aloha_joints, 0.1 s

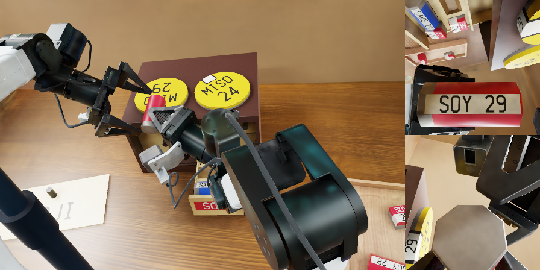R joints 31 100 42 65 -29 -100, 361 62 242, 50 86 10, -23 2 97, 33. L joints -5 100 95 -68 50 -94, 365 92 258, 13 -78 -61, 97 -1 23, 94. Camera -116 -201 700, 66 24 -71, 18 -97 -16
[-0.079, 1.750, 1.664, -1.181, 0.868, -1.645, 0.99, 0.538, 1.750, 0.731, 1.130, -0.499, -1.742, 0.35]

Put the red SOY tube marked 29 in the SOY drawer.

[-0.097, 1.734, 1.616, -1.118, 0.840, -1.678, 1.00, 0.538, 1.750, 0.731, 1.130, -0.499, -1.742, 0.00]
